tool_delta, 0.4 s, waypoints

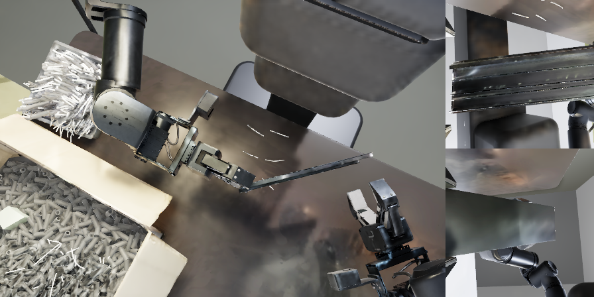R 51 693 117, 89 1 -46, -2 -100 -8, 76. L 268 688 117, -31 2 95, 7 -100 4, 92. Camera 849, 0 96 26, 100 0 0

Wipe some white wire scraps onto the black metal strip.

R535481463507492519458 L522487511500488517492
